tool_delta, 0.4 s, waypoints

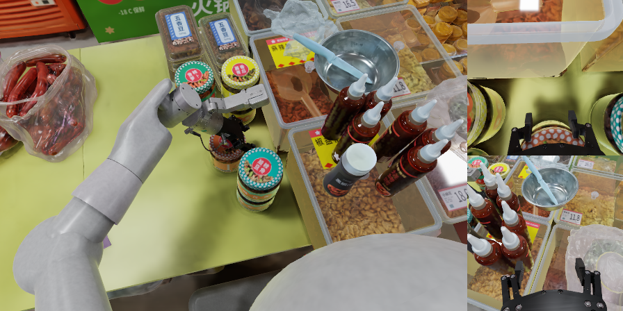R 450 445 249, -47 58 67, 82 -1 58, 71. L 35 747 401, 59 79 16, 27 -1 -96, 50. Camera 843, 0 91 42, 100 0 0

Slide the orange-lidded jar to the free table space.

L373500402515501494499
